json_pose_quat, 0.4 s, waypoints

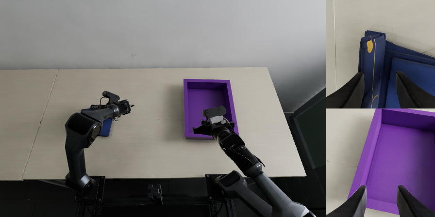R 239 -228 237, 69 11 -71, 15 -99 0, 35. L 365 303 82, 21 73 -65, 6 -68 -73, 36. Camera -102 -39 968, 49 0 -87, 0 -100 -1
{"right": {"position": [0.239, -0.228, 0.237], "rotation": [0.029, -0.923, -0.072, -0.377], "gripper": 0.035}, "left": {"position": [0.365, 0.303, 0.082], "rotation": [0.402, -0.909, 0.016, -0.110], "gripper": 0.036}}

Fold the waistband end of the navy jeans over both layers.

{"right": {"gripper": 0.036}, "left": {"rotation": [0.402, -0.909, 0.015, -0.110]}}
